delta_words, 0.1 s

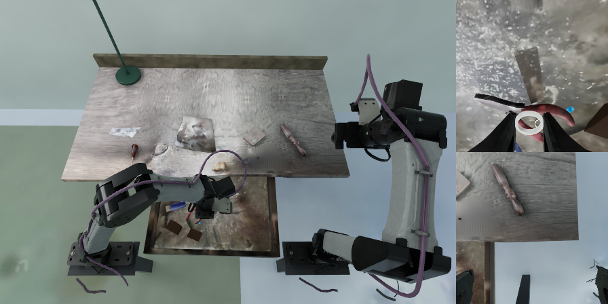R 358 579 357, 1 90 45, 100 -1 0, 90. L -69 926 246, -4 100 4, 0 4 -100, 20. Camera 877, 2 88 47, 100 -2 0

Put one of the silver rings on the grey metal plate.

R right 0 L right 1 up 58 away 4 tipaway 1 ccw 2 tipright 2 close 5
